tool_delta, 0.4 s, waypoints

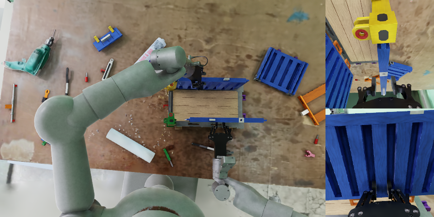R 223 1015 61, 1 -7 100, 100 -4 -1, 21. L 142 924 219, 50 87 -2, 2 1 100, 31. Camera 1150, 0 99 12, 100 0 0

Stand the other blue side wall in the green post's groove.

R490484491499496503479 L500500500500500500501
